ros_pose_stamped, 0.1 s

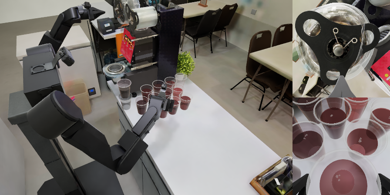R 521 -51 140, 55 49 -67, 67 -75 1, 87. L 387 454 523, 99 -15 -1, -11 -69 -71, 0. Camera 69 -706 882, 35 66 -66, 89 -46 0
right_pose: {position: {x: 0.5214, y: -0.0513, z: 0.1401}, orientation: {x: -0.854, y: -0.328, z: -0.378, w: 0.140}}
right_gripper: {position: 0.0874}
left_pose: {position: {x: 0.3873, y: 0.4536, z: 0.5228}, orientation: {x: -0.634, y: 0.322, z: -0.666, w: 0.223}}
left_gripper: {position: 0.0000}

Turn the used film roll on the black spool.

right_pose: {position: {x: 0.5174, y: -0.0593, z: 0.1396}, orientation: {x: -0.855, y: -0.326, z: -0.378, w: 0.138}}
right_gripper: {position: 0.0849}
left_pose: {position: {x: 0.3907, y: 0.4474, z: 0.5340}, orientation: {x: -0.634, y: 0.319, z: -0.669, w: 0.221}}
